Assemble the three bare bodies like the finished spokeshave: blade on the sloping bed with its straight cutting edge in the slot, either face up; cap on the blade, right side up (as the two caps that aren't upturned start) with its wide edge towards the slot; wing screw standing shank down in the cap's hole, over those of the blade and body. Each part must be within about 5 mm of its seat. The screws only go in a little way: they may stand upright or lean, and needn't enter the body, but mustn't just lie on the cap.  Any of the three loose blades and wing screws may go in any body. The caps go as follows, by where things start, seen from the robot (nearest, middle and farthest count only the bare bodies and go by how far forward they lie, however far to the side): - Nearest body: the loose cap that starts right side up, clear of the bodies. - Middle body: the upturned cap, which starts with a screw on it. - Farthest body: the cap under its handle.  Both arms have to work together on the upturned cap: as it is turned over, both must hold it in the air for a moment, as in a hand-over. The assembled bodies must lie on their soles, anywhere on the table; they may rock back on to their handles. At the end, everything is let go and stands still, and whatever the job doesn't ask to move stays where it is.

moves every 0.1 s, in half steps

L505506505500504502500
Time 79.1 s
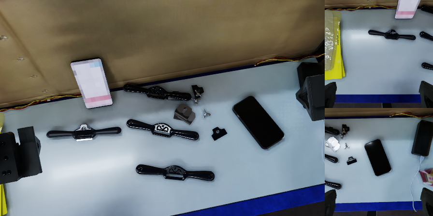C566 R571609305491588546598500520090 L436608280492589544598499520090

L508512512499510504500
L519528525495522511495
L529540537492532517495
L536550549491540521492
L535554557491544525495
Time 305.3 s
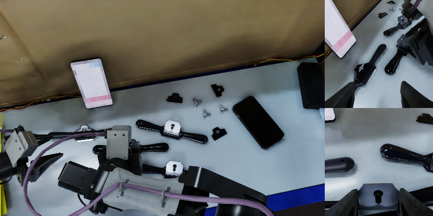C566 R478679303515563576599484494043 L436657294575544550556498417049

R492498500501496506500
R492498500500494508500
R492500500499486514500
R492500500496478520500
R491504496487474522500
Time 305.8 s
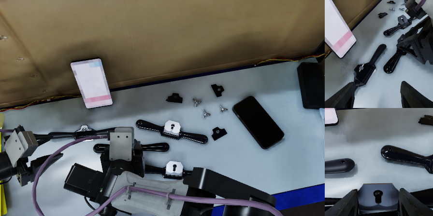C566 R479679303508561579599490498043 L436657294575544550556498417049

R486506497481472520500
R482508498476476515500
R482508496473482511500
R483508494478486507500
R486508491480488506500
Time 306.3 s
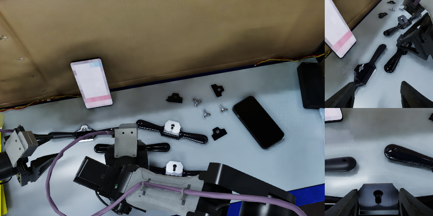C566 R479680304500566575600495504043 L436657294575544550556498417049

R486508489485490505500
R486508489485490505500
R486506489485490505500
R486506489485490505500
R488506489485490503500
R488506489487490503500
R488506489487490503500
R488506489485490503500
R486506489485490505500
R488508489485490505500
R488506489485490505500
R488506489487490503500
R488506489487490503500
R488506489487490503500
R486506489485490505500
R486506489485490505500
R486506489485490505500
R488506489487490503515
R488506489487490503515
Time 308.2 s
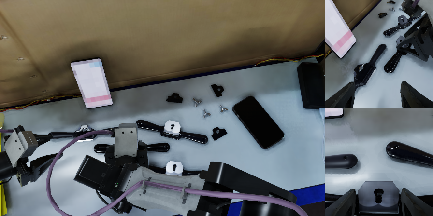C566 R478681304499568574600496506048 L436657294575544550556498417049

R490502492491492504510
R491498496493496505500
R491498496493496505500
R491498496493496505500
R491492494493496505500
R491488494493496505500
R492474490493496505500
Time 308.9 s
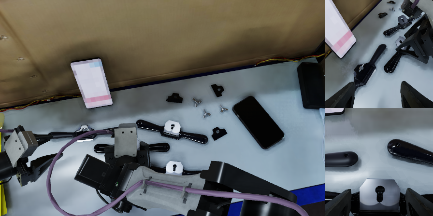C566 R478681304498569572600496507057 L436657294575544550556498417049

R491462486493496505500
R491440476487496505500
R489422467484496507500
R486418472486498509500
R485426474488498510500
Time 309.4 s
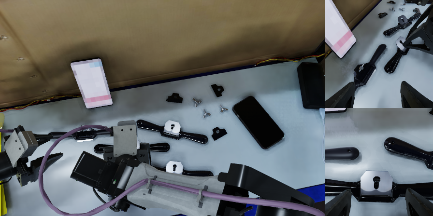C566 R479674300498575566599495509057 L436657294575544550556498417049

R490452479492500508500
R493472484495500505500
R492478490498500508500
R487474493500500508500
R484472497502500511500
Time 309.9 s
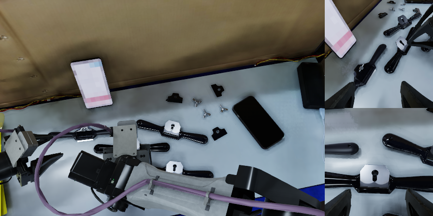C566 R480673298499578563599494509057 L436657294575544550556498417049

R484472497502500511500
R482472498502500511500
R482472498502500511500
R482470498504500511500
R482470500504500511500
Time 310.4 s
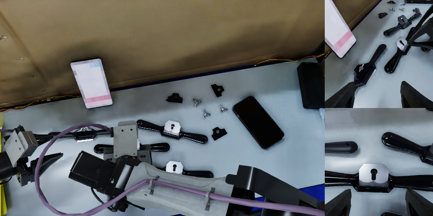C566 R480673298499578562599493510057 L436657294575544550556498417049

R482470500504500511500
R482470500504500511500
R482470500503500513500
R482470500504500511500
R482470500504500511500
R482472500504500511500
R484474501504500511500
R484474501504500511500
R484474501504500511500
R484474501504500511500
R484474501504500511500
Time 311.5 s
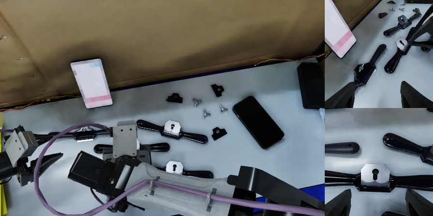C566 R479672298498578562599495510057 L436657294575544550556498417049

R485476501502500509500
R489484502503502507500
R494494501
hold
hold
